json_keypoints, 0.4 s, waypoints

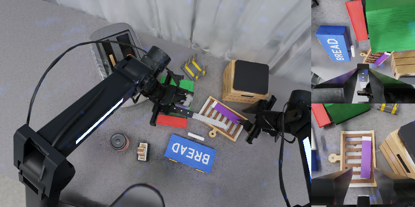R 462 -244 104, 17 46 -87, 94 -34 0, 39. L 409 -12 167, -6 -59 -80, 100 -7 -3, 20. Camera 245 5 797, 25 7 -97, 27 -96 0
{"right": {"points": [441.7, -298.9, 208.7, 434.2, -233.7, 103.9, 490.2, -254.0, 104.2]}, "left": {"points": [416.5, 59.3, 263.0, 428.9, -13.3, 166.2, 389.3, -10.7, 167.3]}}

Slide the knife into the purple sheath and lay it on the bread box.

{"right": {"points": [442.5, -309.0, 171.5, 436.5, -242.5, 67.4, 492.2, -264.9, 67.2]}, "left": {"points": [416.8, 59.3, 263.4, 419.4, -12.8, 167.0, 399.5, -11.4, 167.5]}}
